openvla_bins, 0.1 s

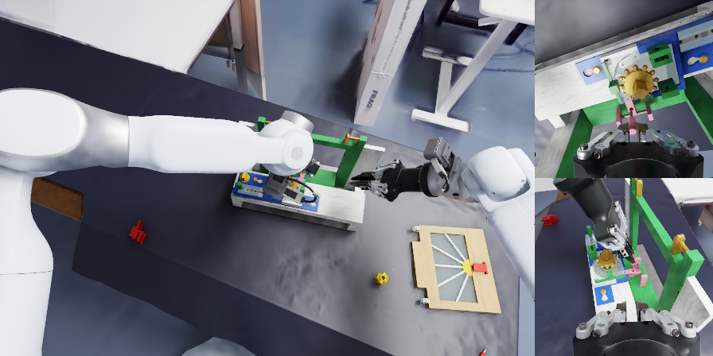R 205 8 789, -63 3 78, 45 -80 39, 13. L 94 -30 856, 21 7 97, -86 -45 22, 10. Camera 898, 0 -44 -90

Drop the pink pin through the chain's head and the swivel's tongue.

128 128 128 128 128 128 36 128 128 128 128 128 128 0
